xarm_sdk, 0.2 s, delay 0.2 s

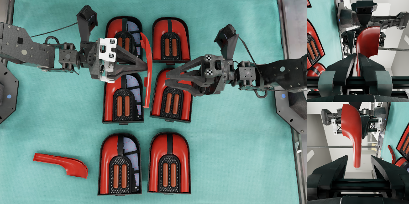R -3 -55 220, -2 100 1, -1 1 -100, 46. L 26 7 217, -2 -99 -14, 0 -14 99, 4. Camera -192 -10 791, 23 -1 -97, 1 -100 1
right.set_servo_cartesian([-2.9, -55.1, 219.6, -89.5, 0.6, 1.1])
right.set_gripper_position(595)
left.set_servo_cartesian([26.1, 7.4, 216.8, 97.8, 0.4, -1.2])
left.set_gripper_position(46)

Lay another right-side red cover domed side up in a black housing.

right.set_servo_cartesian([-3.8, -53.5, 221.5, -89.6, 0.6, 1.1])
right.set_gripper_position(592)
left.set_servo_cartesian([26.9, 7.9, 213.9, 98.0, 0.5, -1.2])
left.set_gripper_position(0)
